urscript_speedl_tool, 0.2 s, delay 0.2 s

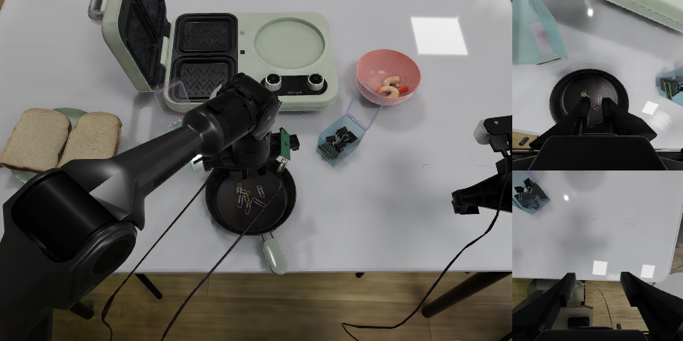R 346 539 236, 6 97 22, 99 -8 9, 70. L -7 619 330, 0 100 9, 96 -3 26, 17. Camera 680, 0 88 47, 100 0 0

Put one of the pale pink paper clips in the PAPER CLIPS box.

speedl(in_tool([0.000, 0.000, 0.000, 0.00, 0.00, 0.00]), a=5) # right
rq_move(42) # right
speedl(in_tool([-0.007, 0.004, 0.001, 0.00, 0.01, -0.04]), a=5) # left
rq_move(200) # left
